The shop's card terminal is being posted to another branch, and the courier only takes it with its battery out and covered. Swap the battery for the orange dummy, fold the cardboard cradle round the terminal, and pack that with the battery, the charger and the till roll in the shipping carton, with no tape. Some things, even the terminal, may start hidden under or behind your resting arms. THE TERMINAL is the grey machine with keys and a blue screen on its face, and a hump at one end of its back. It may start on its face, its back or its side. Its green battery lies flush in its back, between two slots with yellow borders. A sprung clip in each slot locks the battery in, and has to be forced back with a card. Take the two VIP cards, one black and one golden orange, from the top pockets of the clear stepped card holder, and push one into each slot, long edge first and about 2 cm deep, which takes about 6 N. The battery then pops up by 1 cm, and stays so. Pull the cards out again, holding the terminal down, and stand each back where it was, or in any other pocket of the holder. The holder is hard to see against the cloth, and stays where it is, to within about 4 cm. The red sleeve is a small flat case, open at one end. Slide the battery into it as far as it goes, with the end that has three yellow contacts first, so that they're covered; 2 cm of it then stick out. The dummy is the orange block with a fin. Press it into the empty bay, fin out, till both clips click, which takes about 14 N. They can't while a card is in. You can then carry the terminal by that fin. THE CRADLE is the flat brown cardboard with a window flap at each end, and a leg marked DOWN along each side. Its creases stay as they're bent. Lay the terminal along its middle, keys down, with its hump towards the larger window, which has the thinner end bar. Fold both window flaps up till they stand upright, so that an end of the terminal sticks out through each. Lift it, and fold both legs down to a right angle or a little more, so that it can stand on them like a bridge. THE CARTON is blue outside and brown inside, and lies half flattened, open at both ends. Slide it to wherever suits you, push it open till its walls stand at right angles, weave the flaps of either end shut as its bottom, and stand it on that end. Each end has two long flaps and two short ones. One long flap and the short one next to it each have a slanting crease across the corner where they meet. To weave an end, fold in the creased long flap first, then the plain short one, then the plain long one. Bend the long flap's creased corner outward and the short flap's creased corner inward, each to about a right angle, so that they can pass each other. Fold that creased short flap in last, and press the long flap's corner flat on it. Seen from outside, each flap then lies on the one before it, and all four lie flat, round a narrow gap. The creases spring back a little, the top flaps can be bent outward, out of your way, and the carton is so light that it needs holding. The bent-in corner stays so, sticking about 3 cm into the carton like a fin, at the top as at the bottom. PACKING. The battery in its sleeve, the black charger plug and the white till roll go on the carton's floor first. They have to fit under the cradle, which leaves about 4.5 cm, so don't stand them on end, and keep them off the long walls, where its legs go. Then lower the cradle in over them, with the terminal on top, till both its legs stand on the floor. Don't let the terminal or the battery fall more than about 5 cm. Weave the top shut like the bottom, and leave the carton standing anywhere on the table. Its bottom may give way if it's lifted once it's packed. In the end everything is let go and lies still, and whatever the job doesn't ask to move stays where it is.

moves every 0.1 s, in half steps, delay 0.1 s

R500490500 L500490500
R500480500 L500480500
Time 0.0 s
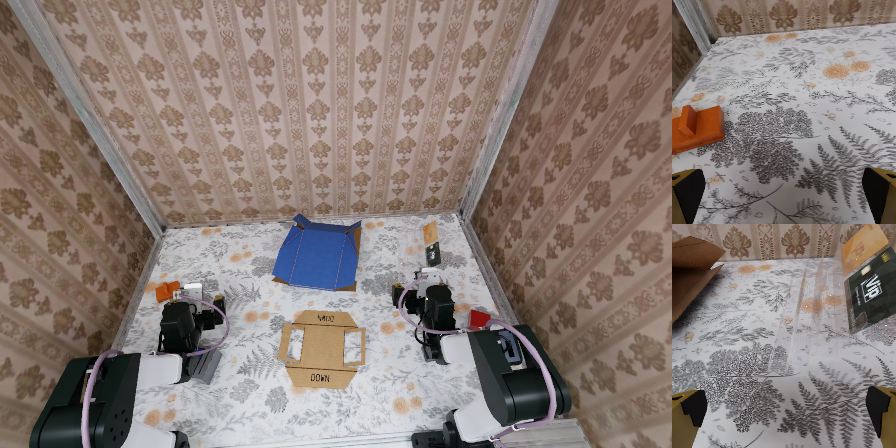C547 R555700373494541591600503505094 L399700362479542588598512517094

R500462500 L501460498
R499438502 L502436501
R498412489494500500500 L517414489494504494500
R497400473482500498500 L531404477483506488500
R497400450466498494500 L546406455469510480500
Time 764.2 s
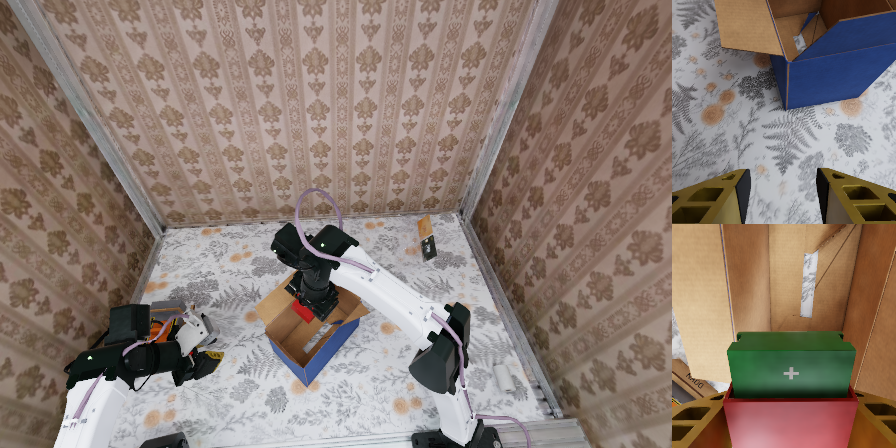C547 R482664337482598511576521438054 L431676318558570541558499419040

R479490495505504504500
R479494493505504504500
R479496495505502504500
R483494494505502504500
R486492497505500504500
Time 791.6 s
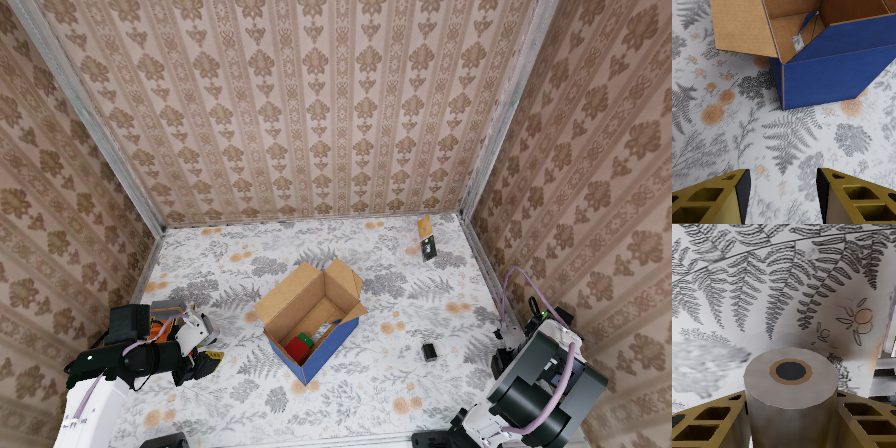C547 R606712314502600501600498502037 L431676318558570541558499418040

R413400512502454501500
R403414510499450504500
R402420508499448504500
R406424507501450503500
R410426508504450501500
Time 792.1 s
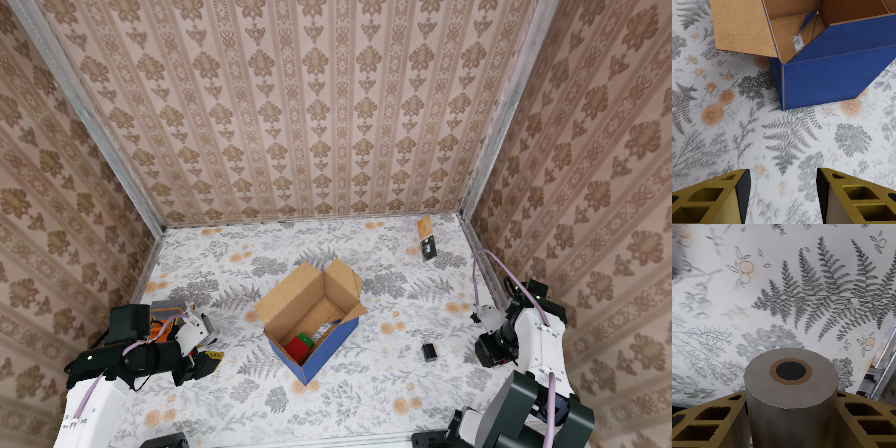C547 R591695320503600505595495532037 L431676318558570541558499418040

R412430509504450501500
R412432509504450501500
R414436510504450499500
R416438508506452500500
R444452501504468499500
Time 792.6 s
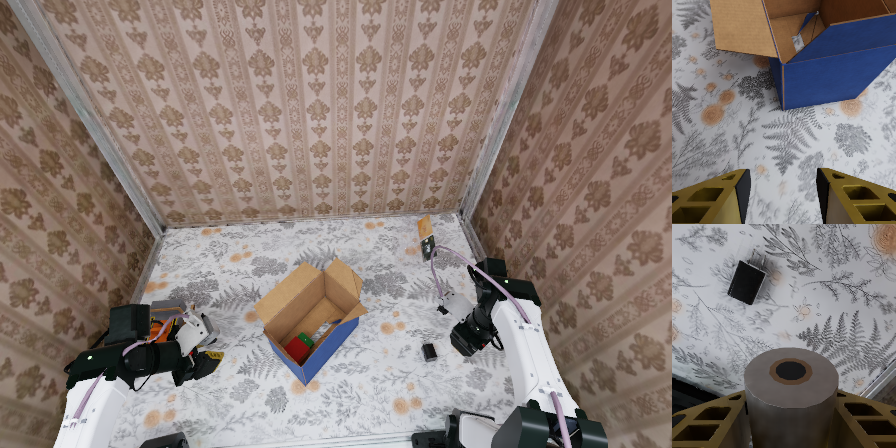C547 R576685325502600508580494560037 L431676318558570541558499418040

R446454502504470499500
R441452505505466498500
R450460503504470499500
R449460507505470498500
R444462508503466497500
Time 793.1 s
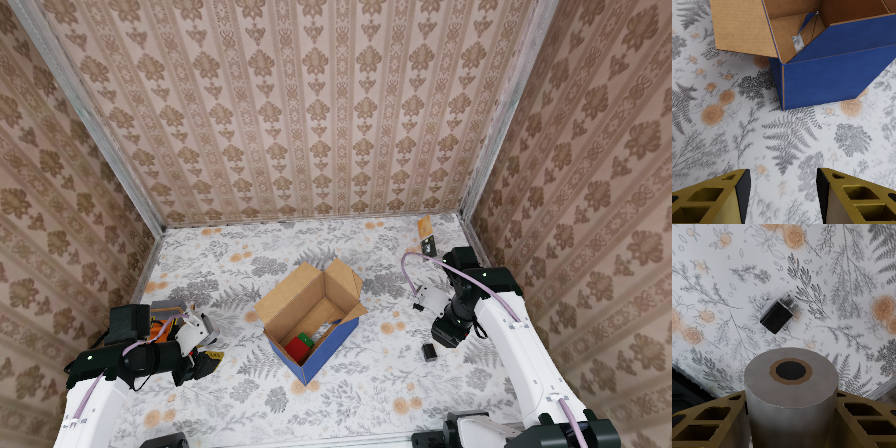C547 R562677328500599513560490579037 L431676318558570541558499418040

R453466507503470497500
R454466511504468495500
R447464511504464495500
R430458518506454494500
R427458521508450494500
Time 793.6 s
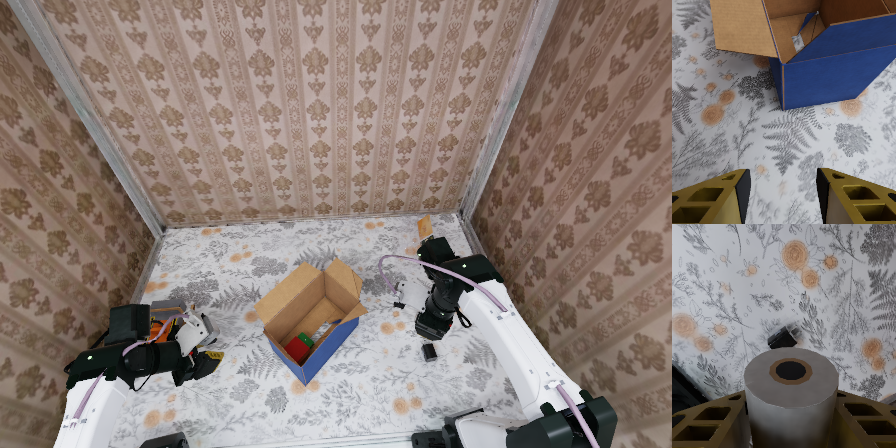C547 R551673331497599513545489589037 L431676318558570541558499418040

R429460519509448493500
R431462520507448492500
R431464520509448493500
R432466523509448493500
R433468521510446491500
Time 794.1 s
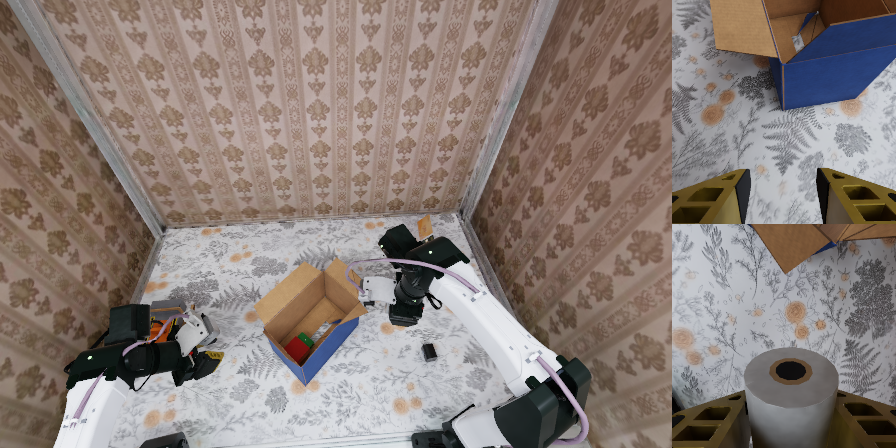C547 R532666337492598516511485598037 L431676318558570541558499418040

R431468522510444491500
R431472522512444491500
R431474520512444491500
R431478520512444491500
R429480521511444493500
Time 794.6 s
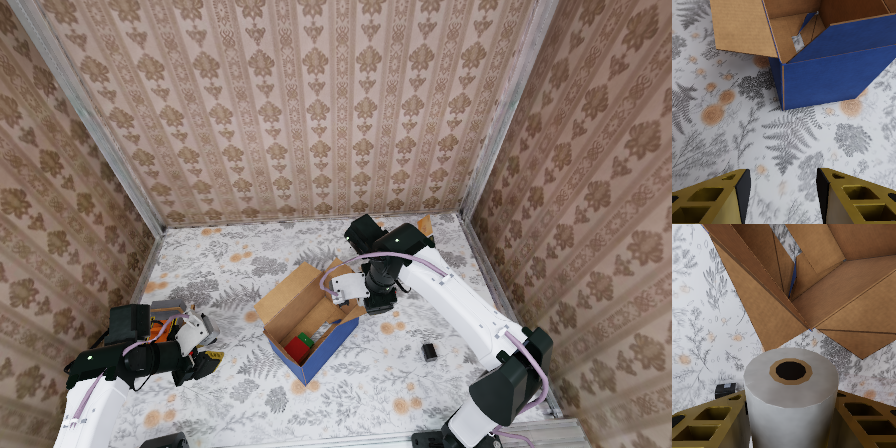C547 R516663342488598518478480595037 L431676318558570541558499418040

R429484521509444493500
R429486521509444493500
R432490518509444493500
R440494513509450493500
R453496507507456492500
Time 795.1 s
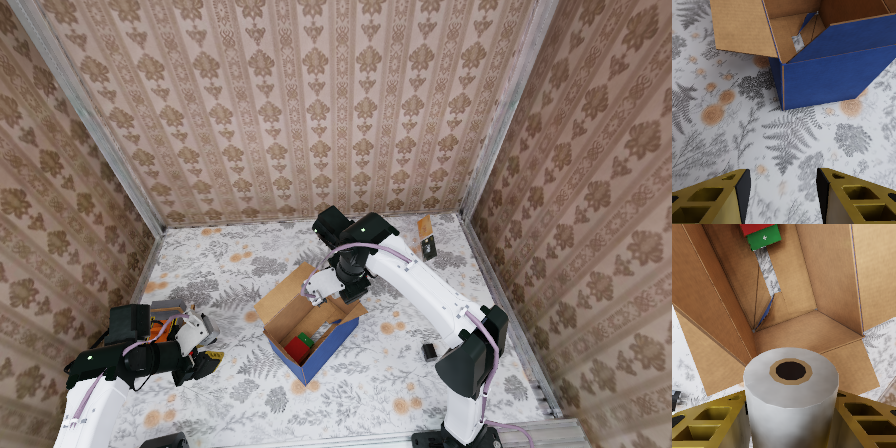C547 R500662348485597518449476582037 L431676318558570541558499418040

R462498506506464494500
R471500504506468496500
R476500502506474496500
R478498501505478498500
R476496502505480498500
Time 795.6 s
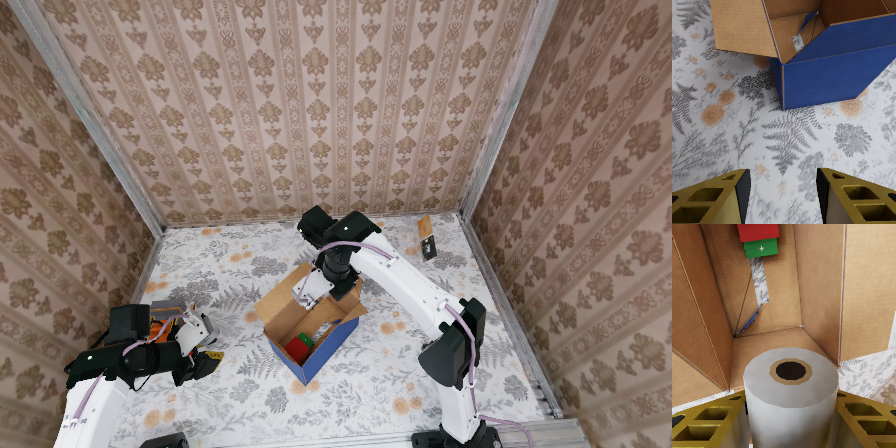C547 R494663350484597518434476571037 L431676318558570541558499418040

R478500503504482499500
R480502502504484499500
R481504500503484499500
R483502500504486499500
R485502501502490501500
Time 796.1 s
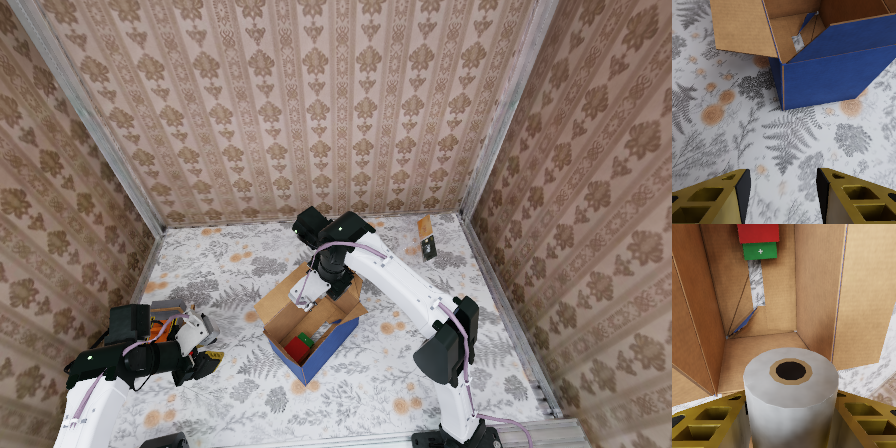C547 R491665350484597517429477566037 L431676318558570541558499418040

R487496502504492501500
R487496500504492501500
R487496500504492501500
R489494500504494501500
R489494500504494501500
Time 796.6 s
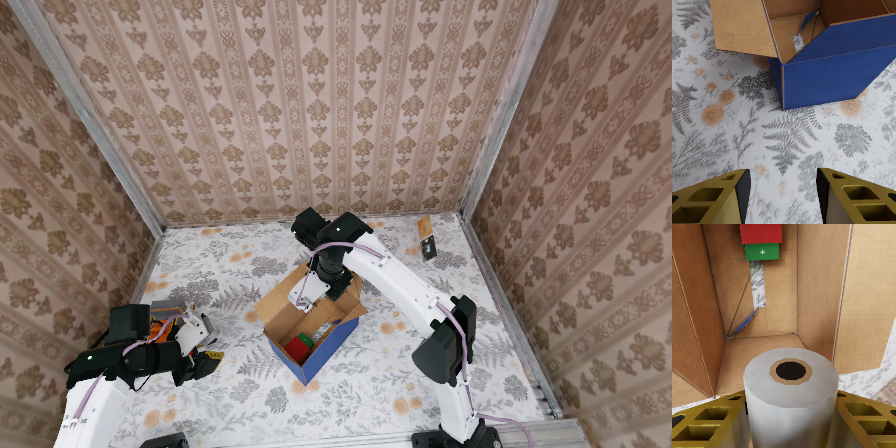C547 R491665350485597517428477565037 L431676318558570541558499418040

R489496500504494501500
R489494500504494501500
R489496500504494501500
R489496500504494501500
R489496500504494501500
R490496499504494501500
R489496500504494501500
R491496501
R493496502
R493496502
R492496504
R493496502
R493496502
R493496502
R493496502
R493496502
R493496502
R495496502
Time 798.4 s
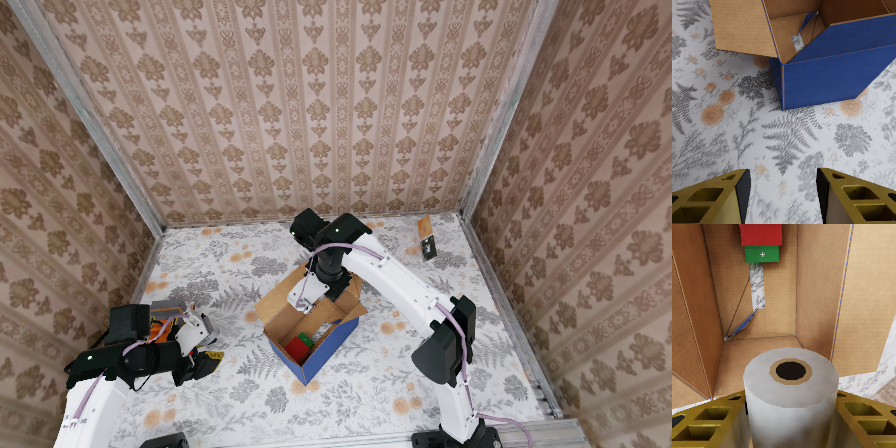C547 R490665349484597517427477564037 L431676318558570541558499418040

R497496503
R499496504
R499496504
R499496504
R499496504
R499496504
R499496504
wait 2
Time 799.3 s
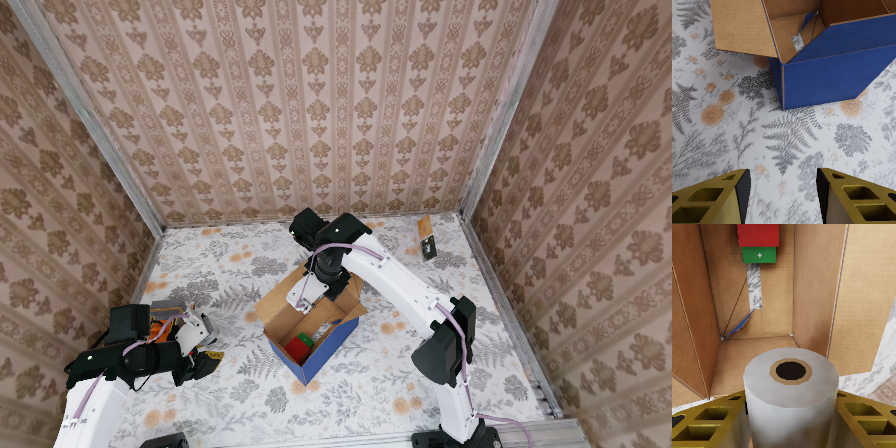C547 R490665350483597518426476563037 L431676318558570541558499418040

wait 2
R499520502495500496500
R499538502490500492500
R500560500488502487500
R502572501485502484500
R503578497483502483500
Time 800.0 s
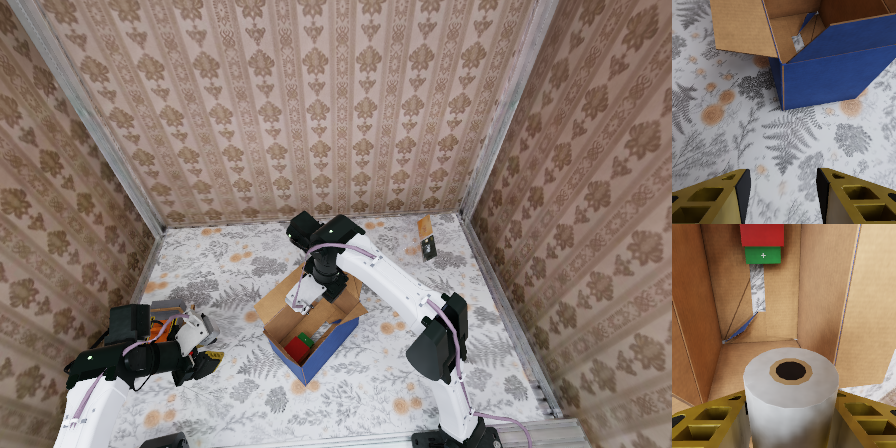C547 R489670350487598514425481564037 L431676318558570541558499418040

R506584496481502481500
R507586492481502481500
R508582490483504483500
R507576487488504487500
R505570487491504490500
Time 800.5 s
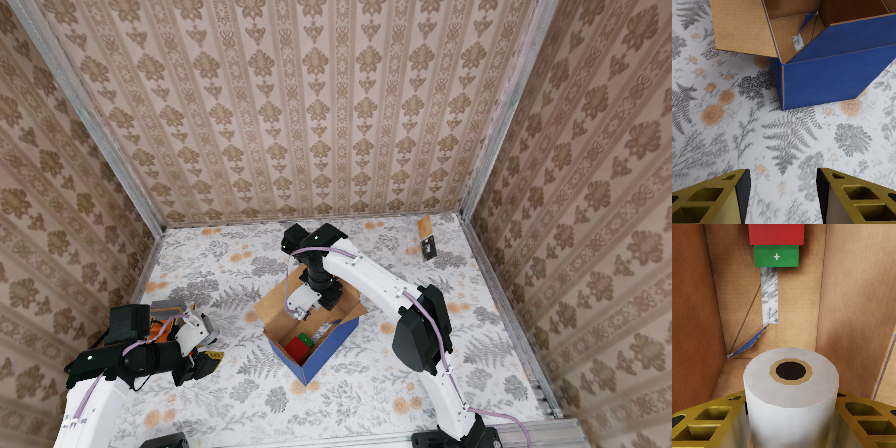C547 R488684351495600506424492565037 L431676318558570541558499418040

R503566486494504494500
R502566488493504495500
R502568488493504495500
R501566490495504496500
R500568487495504496500
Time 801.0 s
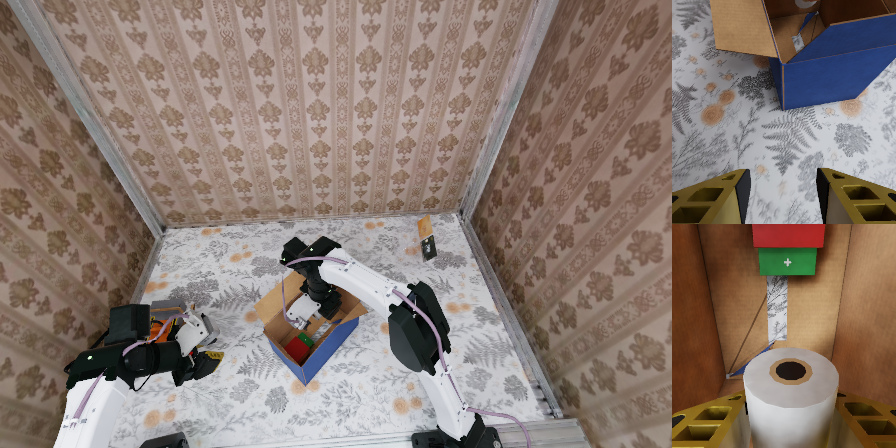C547 R488695350498600504424496564037 L431676318558570541558499418040

R499570485494504494500
R497562484494504494500
R498554482495506496500
R501544479495506496500
R502538477495506496500
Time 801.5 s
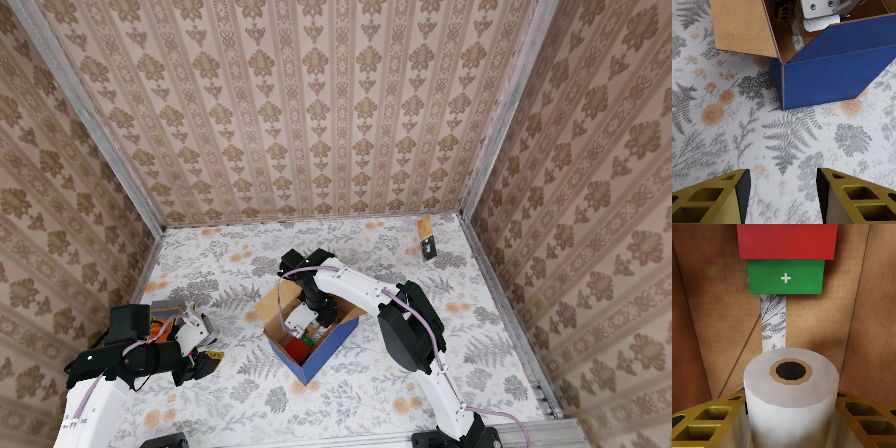C547 R486704349498600503423497564037 L431676318558570541558499418040

R502534477495506496500
R504536476494506494500
R508534477494506494500
R509534480494506494500
R513532481494506494500
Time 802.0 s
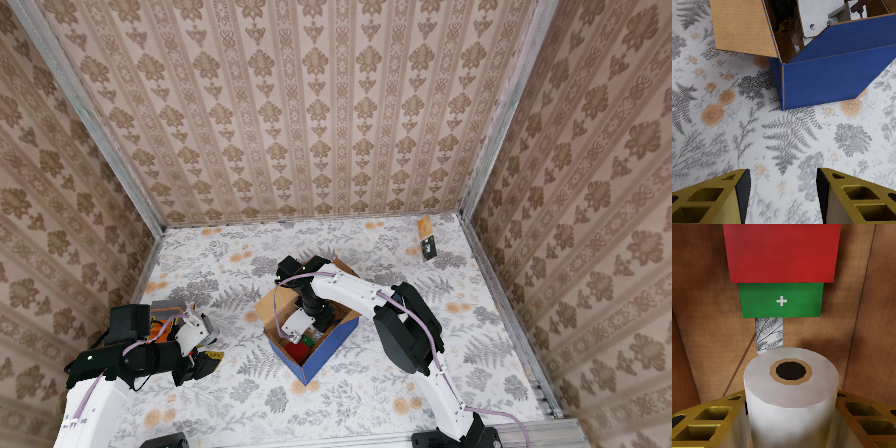C547 R483708348497600504423496564037 L431676318558570541558499418040

R514532484494506494500
R516532485494504494500
R516534485492504493500
R516534485492504493500
R516534485492504493500
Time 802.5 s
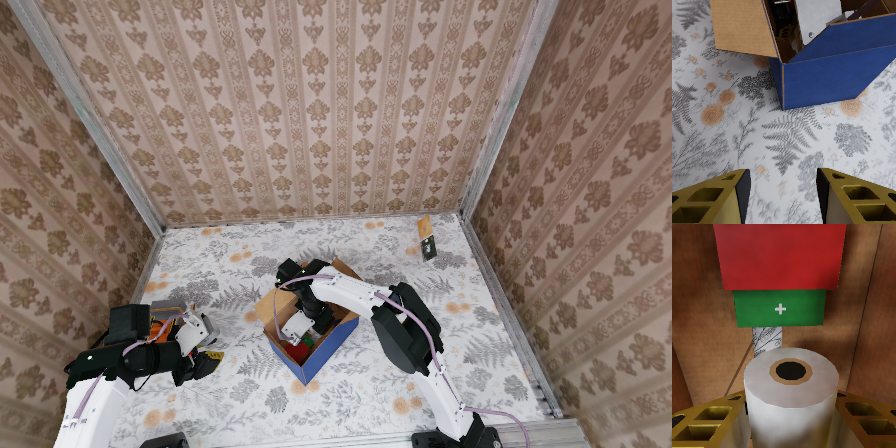C547 R483710348497600504424495564037 L431676318558570541558499418040

R517534483492504493500
R517532483494504494500
R517534483494504494500
R517534483494504494500
R516532485494504494500
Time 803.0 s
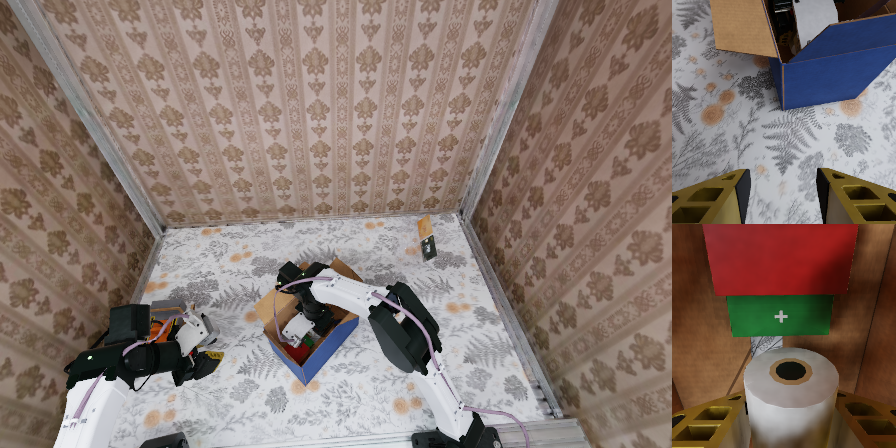C547 R483713348497600504424495564037 L431676318558570541558499418040

R516532485492504493500
R517532483492504493500
R517534483492504493500
R517528483494504494500
R517524481494504494500
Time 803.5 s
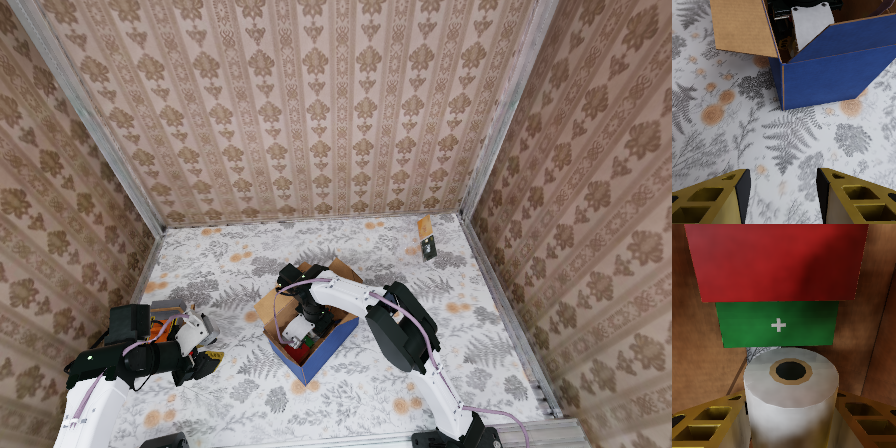C547 R483716348497600504424495564037 L431676318558570541558499418040

R519520481492504493500
R519518481492504493500
R517518483492504493500
R517518483492504493500
R519518483492504493500
R517516483494504494500
R517514483494504494500
